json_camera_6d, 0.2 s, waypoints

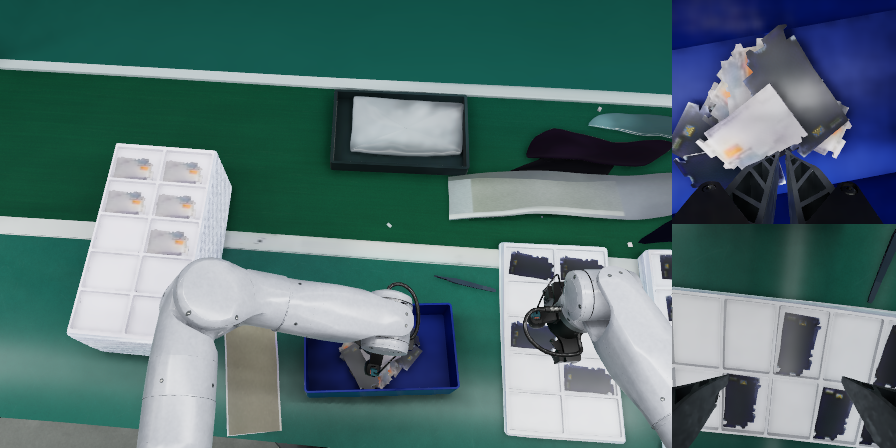R 407 204 1135, 1 38 93, -2 -93 38, 82. L 73 240 1221, -3 33 94, -99 -15 2, 4. Camera 1277, -1 -38 -93
{"right": {"position": [0.407, 0.204, 1.135], "rotation": [-1.000, 0.026, 0.005, -0.022, -0.926, 0.376], "gripper": 0.082}, "left": {"position": [0.073, 0.240, 1.221], "rotation": [-0.151, 0.933, -0.327, -0.988, -0.153, 0.020], "gripper": 0.004}}

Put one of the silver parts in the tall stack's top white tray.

{"right": {"position": [0.408, 0.205, 1.135], "rotation": [-1.000, 0.025, 0.004, -0.021, -0.927, 0.375], "gripper": 0.082}, "left": {"position": [0.078, 0.240, 1.210], "rotation": [-0.427, 0.842, -0.329, -0.904, -0.401, 0.147], "gripper": 0.046}}
